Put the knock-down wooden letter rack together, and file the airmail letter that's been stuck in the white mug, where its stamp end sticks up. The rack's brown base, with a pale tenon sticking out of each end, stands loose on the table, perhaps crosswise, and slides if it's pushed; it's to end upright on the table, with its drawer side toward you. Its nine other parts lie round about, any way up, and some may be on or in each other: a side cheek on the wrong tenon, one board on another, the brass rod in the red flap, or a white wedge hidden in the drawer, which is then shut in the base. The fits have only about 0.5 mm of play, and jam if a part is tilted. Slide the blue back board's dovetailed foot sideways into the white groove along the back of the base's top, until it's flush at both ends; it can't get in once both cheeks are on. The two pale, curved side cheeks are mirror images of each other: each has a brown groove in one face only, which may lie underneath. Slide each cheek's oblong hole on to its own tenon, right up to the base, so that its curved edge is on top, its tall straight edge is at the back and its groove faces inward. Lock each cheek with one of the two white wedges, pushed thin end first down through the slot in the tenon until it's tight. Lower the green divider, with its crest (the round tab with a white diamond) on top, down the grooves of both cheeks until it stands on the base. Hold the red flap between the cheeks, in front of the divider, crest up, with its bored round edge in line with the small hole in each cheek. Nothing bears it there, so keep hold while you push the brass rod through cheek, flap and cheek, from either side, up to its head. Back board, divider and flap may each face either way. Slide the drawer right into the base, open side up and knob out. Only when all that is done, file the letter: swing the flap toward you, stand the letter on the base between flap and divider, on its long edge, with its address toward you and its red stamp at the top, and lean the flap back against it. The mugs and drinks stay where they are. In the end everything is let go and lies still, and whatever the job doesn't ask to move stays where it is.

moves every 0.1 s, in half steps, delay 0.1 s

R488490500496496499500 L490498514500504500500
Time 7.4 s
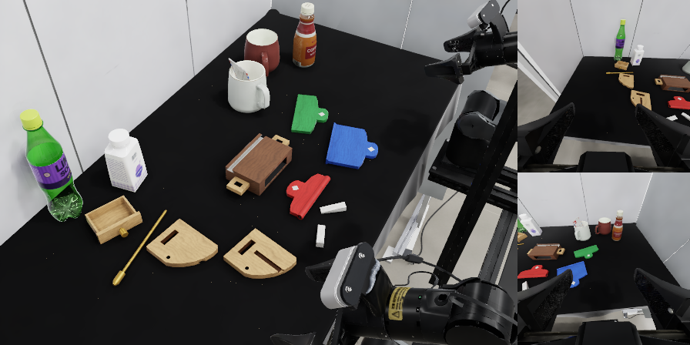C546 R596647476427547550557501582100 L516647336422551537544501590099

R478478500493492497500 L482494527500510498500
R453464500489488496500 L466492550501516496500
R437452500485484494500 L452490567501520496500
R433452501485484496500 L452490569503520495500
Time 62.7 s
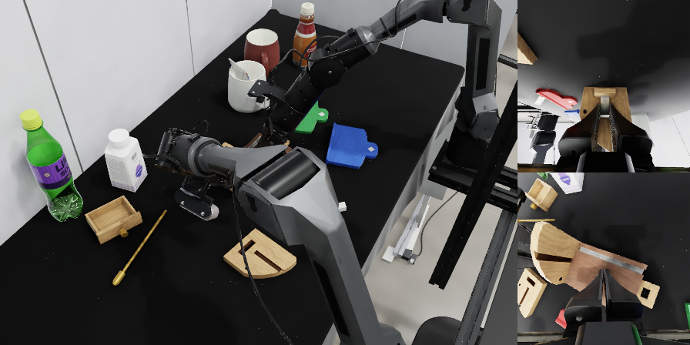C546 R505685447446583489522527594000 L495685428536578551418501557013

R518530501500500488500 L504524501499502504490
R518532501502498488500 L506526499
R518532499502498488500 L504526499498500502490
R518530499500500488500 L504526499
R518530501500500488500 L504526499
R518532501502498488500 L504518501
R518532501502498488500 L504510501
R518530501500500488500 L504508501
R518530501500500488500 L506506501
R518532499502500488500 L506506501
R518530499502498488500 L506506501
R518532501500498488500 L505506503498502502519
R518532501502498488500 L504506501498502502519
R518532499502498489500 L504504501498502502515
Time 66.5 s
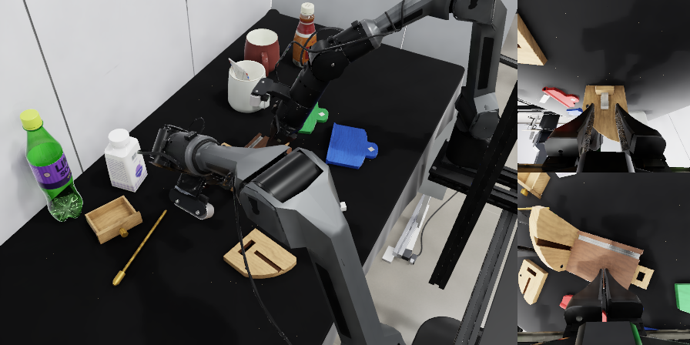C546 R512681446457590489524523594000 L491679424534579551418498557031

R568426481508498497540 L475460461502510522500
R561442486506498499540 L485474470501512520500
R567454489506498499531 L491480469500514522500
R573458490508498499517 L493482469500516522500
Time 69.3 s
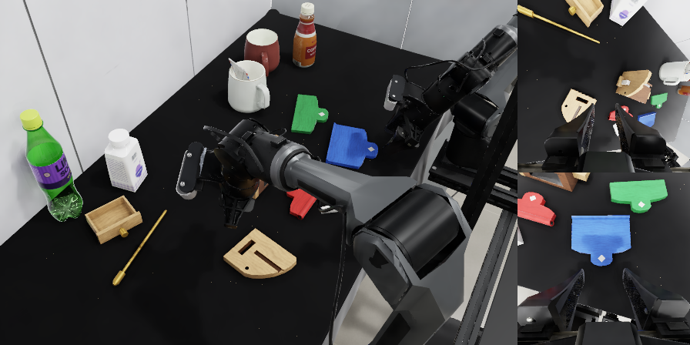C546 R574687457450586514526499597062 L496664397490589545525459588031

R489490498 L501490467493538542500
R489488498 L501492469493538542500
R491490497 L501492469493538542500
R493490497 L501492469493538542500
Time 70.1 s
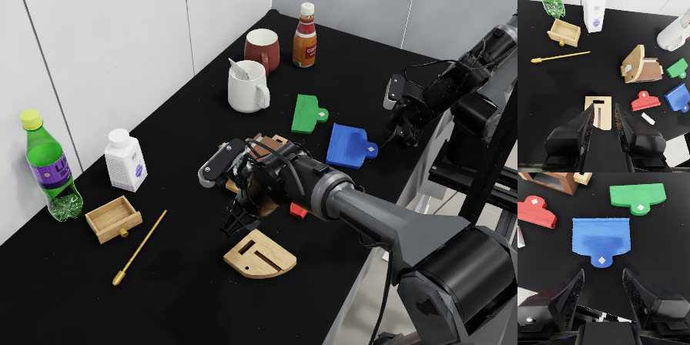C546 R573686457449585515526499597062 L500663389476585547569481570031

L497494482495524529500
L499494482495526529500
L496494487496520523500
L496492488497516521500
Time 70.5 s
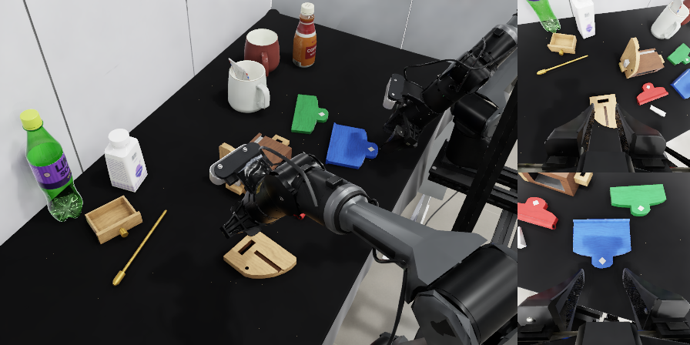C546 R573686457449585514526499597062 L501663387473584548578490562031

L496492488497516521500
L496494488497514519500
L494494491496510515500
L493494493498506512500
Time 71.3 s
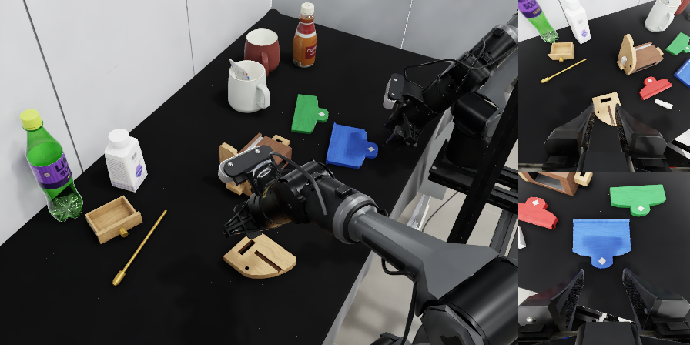C546 R573686457449585515526499597062 L502663386470582549584498554031

L493496497
L496496499
hold
hold
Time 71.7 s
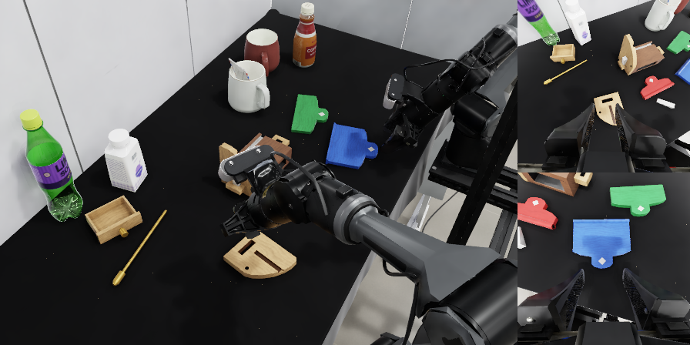C546 R573686457449585515526499597062 L501663385469582549585500553031

hold
R496508501
R488514502
R482524503
R483532505502498500500
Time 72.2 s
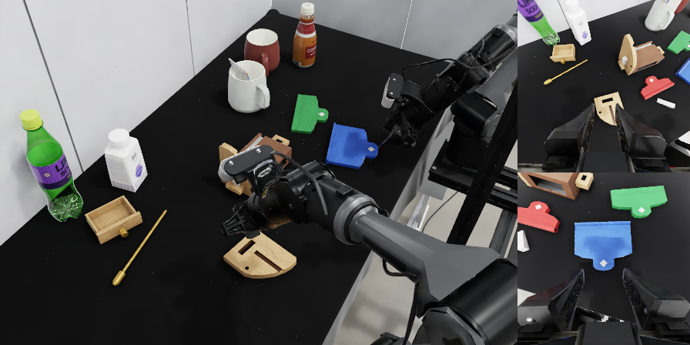C546 R570686457447584513526501596062 L501663385469582549585500553031

R487536506
R491530506
R495526505
R497524505
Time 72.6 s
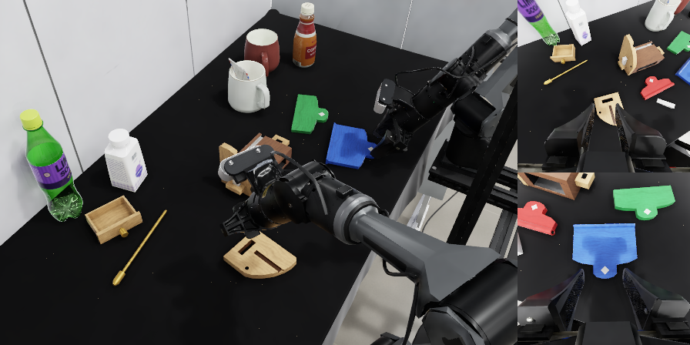C546 R567690457446583513525501597062 L501663385469581549585500553031

R499526506
R501526506
R503522506
R505520503
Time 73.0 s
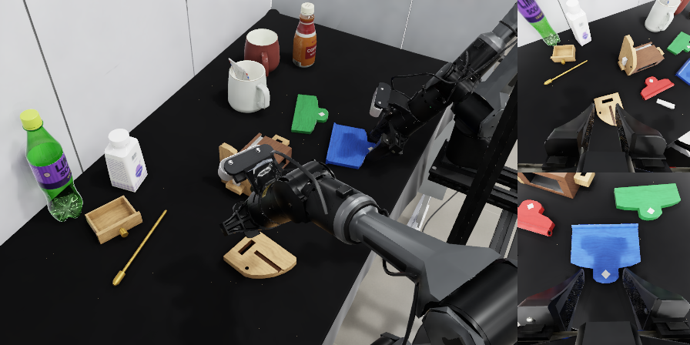C546 R566692457446583513525501597062 L501662385469581549584500554031

R505518505
R507516505501500496492
R509514505501500496492
R511512504501500496495
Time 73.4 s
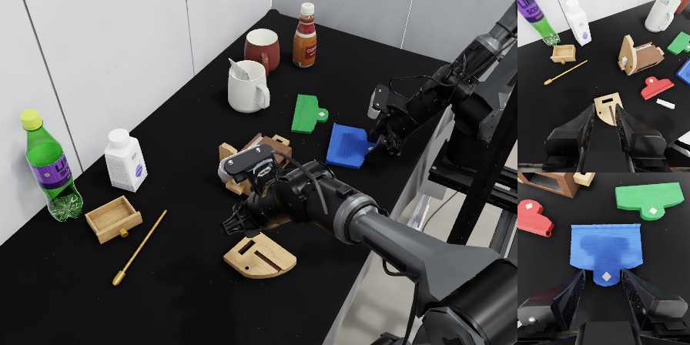C546 R565693457446583512525502597055 L501662385469581549584500554031

R511512506
R511512506
R509510505
R504506501502500498460
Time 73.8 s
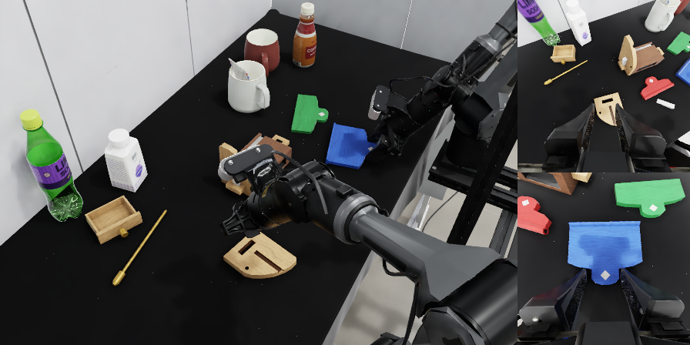C546 R566694458447584513525501597054 L501662385469581549584500554031

R502502500500500498460
R500500500500500500460
R500500500500500500460
R500500500500500500460
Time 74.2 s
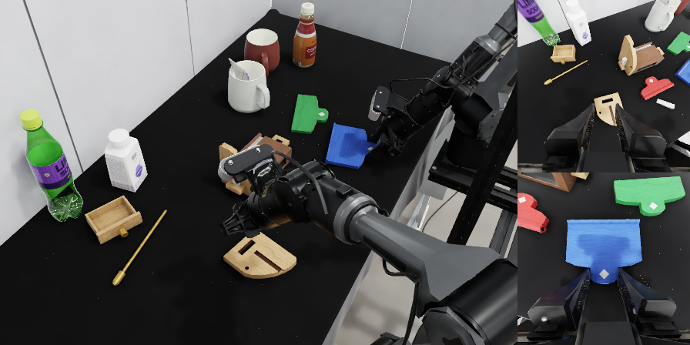C546 R566694458447584513525500597044 L501662385469581549584500554031

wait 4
R498492500 L497500507504496497500
R498484500 L496498513505492495500
R498468500 L492494528510482488500
R498454500502498502490 L490494540513474482500
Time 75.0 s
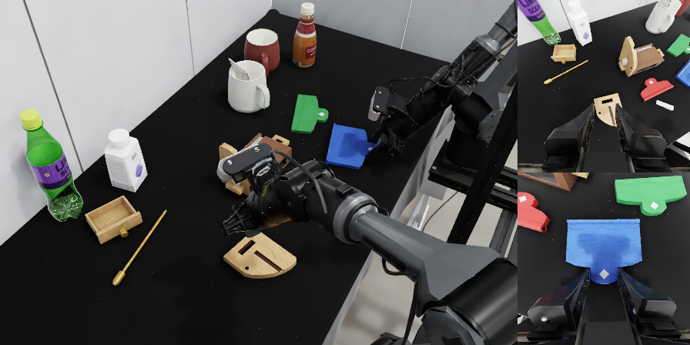C546 R566694458448585513525500597044 L501662386469581549583498556031

R496438501504496501490 L490494550516468477468
R498432500504494501490 L493496556518466475468
R498440500508488499490 L494498562518466473483
R496450501512482498490 L496500563518466473500
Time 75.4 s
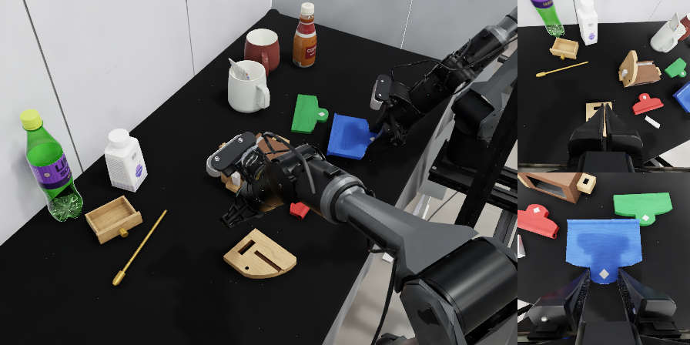C546 R567685458449585514523498597044 L499661394470581550568481571000

R489458506518478499490 L499502565517466471500
R482462511522476500490 L503504566516466471500
R476464516529472501490 L505506568513466469500
R471464519533470501490 L507510570513466469500
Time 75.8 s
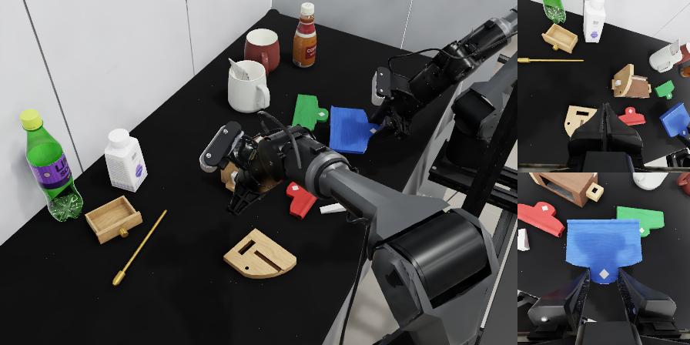C546 R565680459448584515509488599044 L499661404473582551547465581000

R467464524536468500490 L509514569511466470500
R465466524538468500490 L513516569509464468500
R465468524538468500490 L514518571507464470500
R464468526538468500490 L515520568505464471500
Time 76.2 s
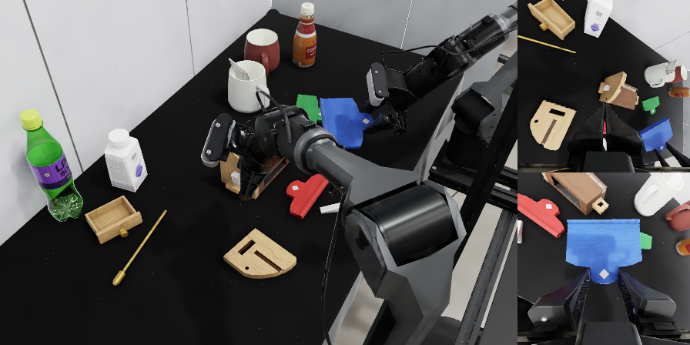C546 R560676462445581521491469595044 L500663416477583551523453586000

R462468527538468500490 L517524568505464471500
R461468525540468499490 L517526566503462471500
R461468521540468499490 L517530566504462473500
R461466521538470500490 L517532564504460473500
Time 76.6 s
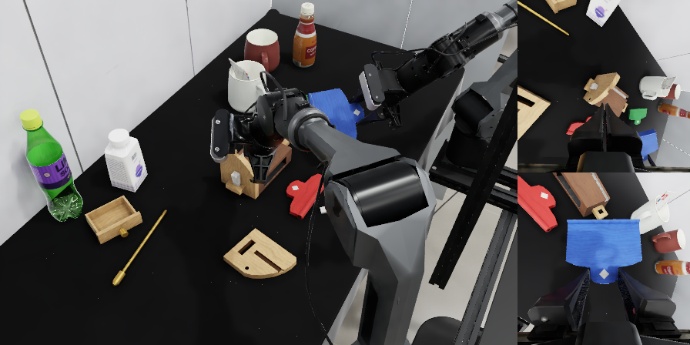C546 R555673465443577528473451583044 L502666427479584549496449586000

R461468521538470498490 L514534561502462477500
R461468521540470497490 L513536555503464479500
R461468521540470497490 L509534545501470484500
R461468521540472497490 L508534539502474488500
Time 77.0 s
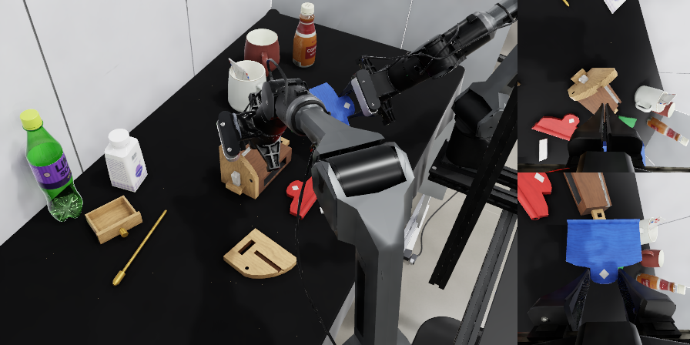C546 R551671468441574533460438567043 L503671436479586547474449582000

R460468519540472495490 L505538530501480492500
R460468519540472495490 L504544526501484494500
R462468518539472494490 L503552518501490496500
R465468520539474494490 L504554513502494498500
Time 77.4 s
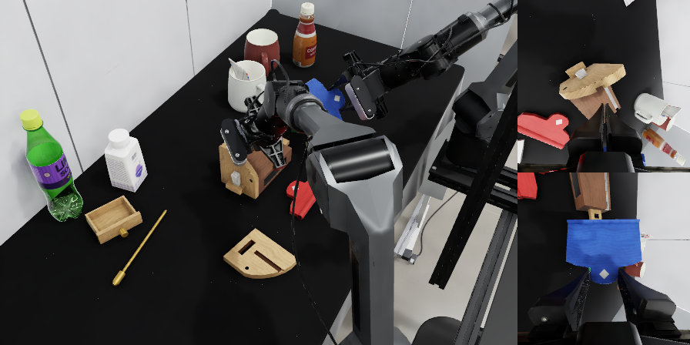C546 R546668470439569538447428545043 L504677440477587544460450577000

R464470518539474494490 L505552507
R464470518539474492490 L506554501
R464472518541474491490 L506550499
R464472518541474491490 L506544499
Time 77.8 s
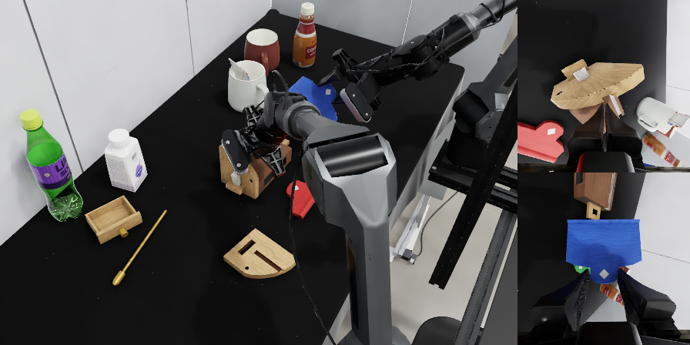C546 R541666473436564543436425517043 L503684442477586545458449575000

R466472518541476489490 L506538497
R466474518541476489490 L506534497
R468474517541476489490 L505532495
R471476521540478487490 L507534491
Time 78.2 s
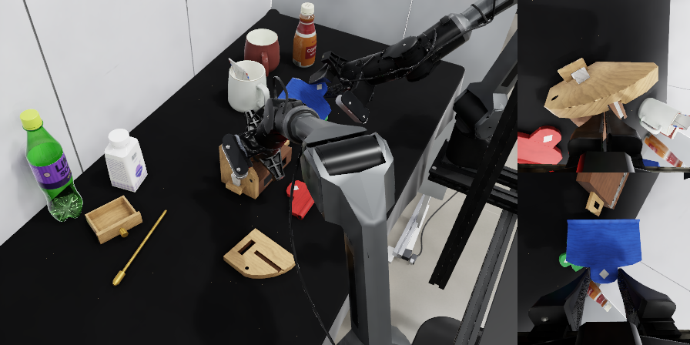C546 R537665475435560546430429494043 L503686443476585547459448575000

R471476519540478487490 L508534489494502499500
R471478519540480485490 L508534489492502499500
R471482519540480485490 L508534487492502499500
R473482521542480485490 L508532487492502499500
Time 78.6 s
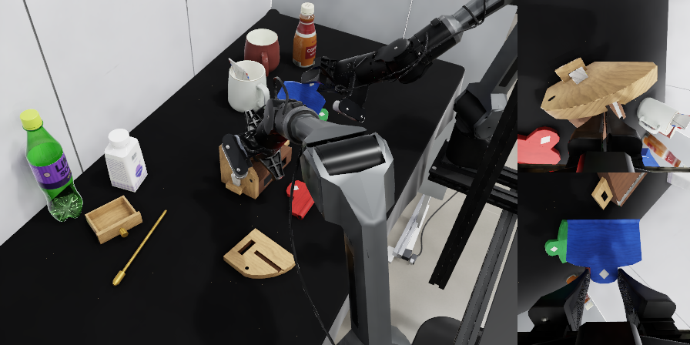C546 R533664477434557549426440470043 L503686443476585547459447574000

R475484520542482485490 L508534487492502499500
R475486520542482483490 L508532487491502497500
R477488518540484483490 L508530489491500497500
R477490518540484483490 L508530487491500497500
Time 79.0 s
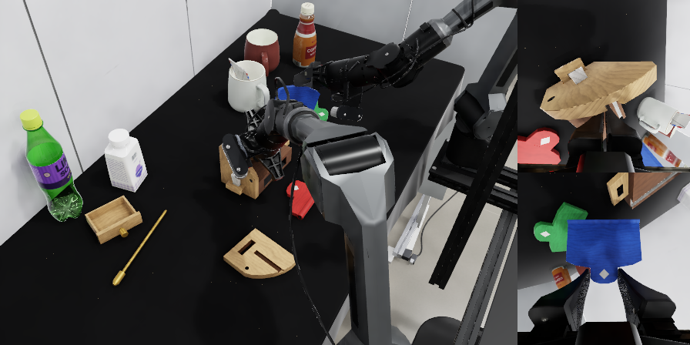C546 R529665479434554552425459448043 L503686443475584548460446574000

R478492514534486484490 L508530487491500497500
R479492509530490487490 L508528489491500497500
R483492505525492492490 L508528489491500497500
R484490503521494494490 L508528489491500497500
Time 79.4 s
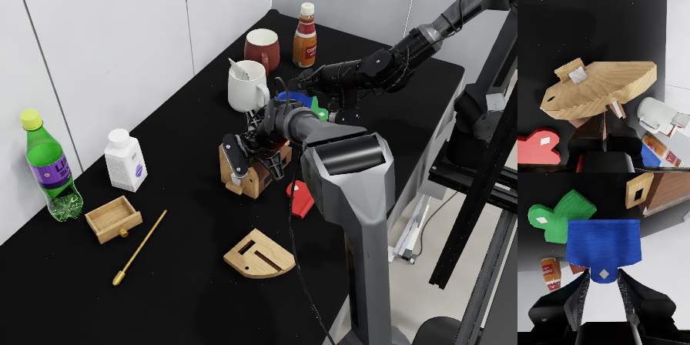C546 R526667480435553555427475437043 L503686443475584548460446574000

R486490498518496497490 L508530489491500497500
R485490494516496497490 L508530489491500497500
R487488496512498500490 L508528489491500497500
R487486496511500502490 L508530487491500497500
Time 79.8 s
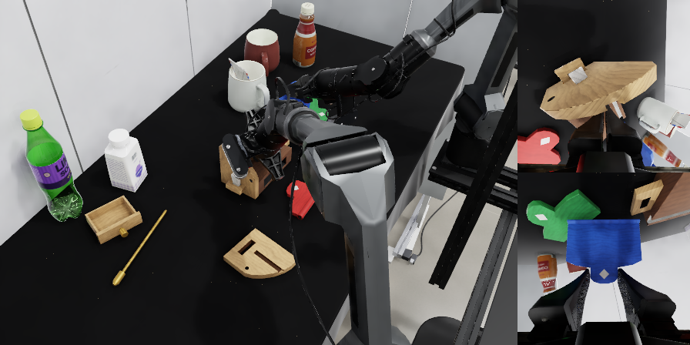C546 R525669479435552555428482433043 L503686443475584548460446574000

R487486496509502503490 L508528489491500497500
R489486496507502503490 L508530489491500497500
R491486497 L508528489491500497500
R494484501503502506490 L508528489491500497500
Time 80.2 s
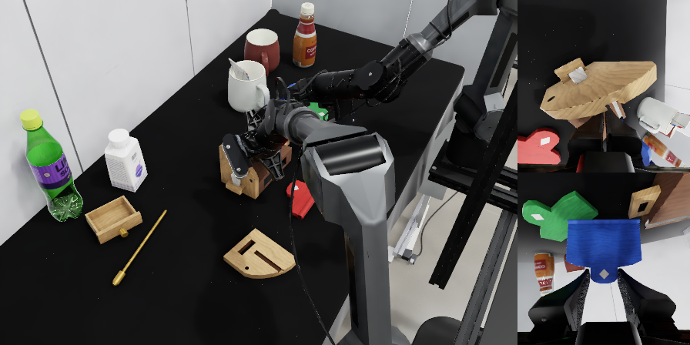C546 R524669477435552556428485432043 L503686443475584548460446574000

R496484503503504506490 L508528487491500497500
R496484503503504506490 L508528489493500497500
R497484505 L508528489491500497500
R497484505 L506528489491500497500
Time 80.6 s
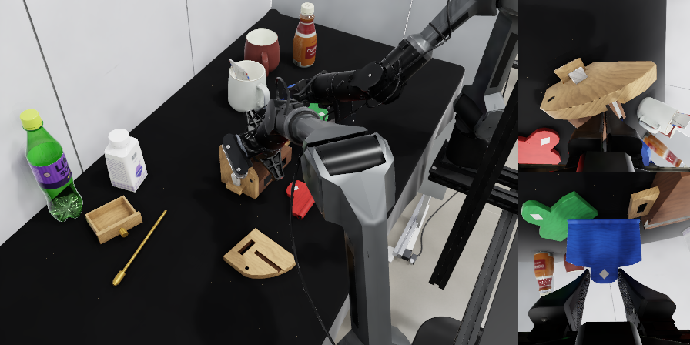C546 R524669477435551557428485432043 L503686443475584548460446574000

R497486505 L508528489491500497500
R496490503 L506528489491500497500
R498494502 L506528489491500497500
L508528489491500497500
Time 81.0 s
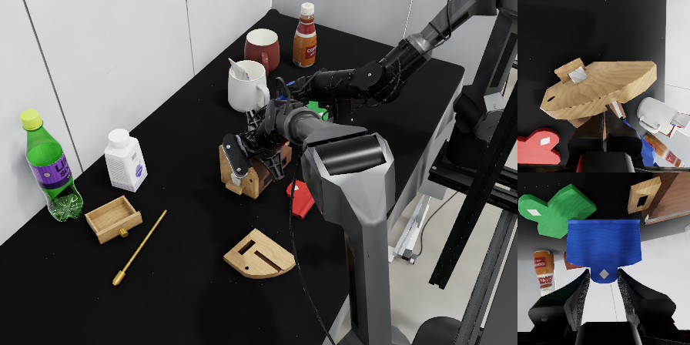C546 R523668478435550558428484433043 L503686443475584548460446574000

L508528489491500497500
L506528489491500497500
L506528489491500497500
L508528489491500497500
L508528489491500497500
L506528489491500497500
R500500498 L506528489491500495500
R497500494 L508528489491500495500
R496500490500500498490 L506528489493500497500
R496502488 L506526489493500497500
